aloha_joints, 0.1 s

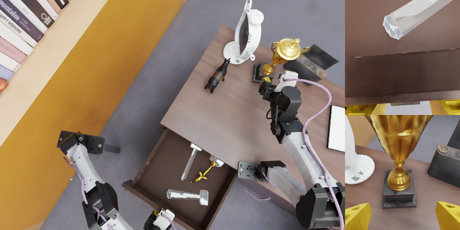R joints 12 66 33 5 16 4, 356 -370 162, 89 -9 -45, -7 -100 6, 65. L joints -131 158 131 -71 -24 -107, -264 -5 -71, 39 -17 -90, -43 -90 -2, 43. Camera -20 -16 958, 22 4 -98, 16 -99 0
[-2.287, 2.758, 2.280, -1.233, -0.419, -1.864, 0.46, 0.206, 1.145, 0.570, 0.088, 0.275, 0.072, 0.68]

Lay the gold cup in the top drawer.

[-2.287, 2.758, 2.280, -1.233, -0.419, -1.864, 0.46, 0.191, 1.252, 0.485, 0.393, 0.258, 0.094, 0.69]
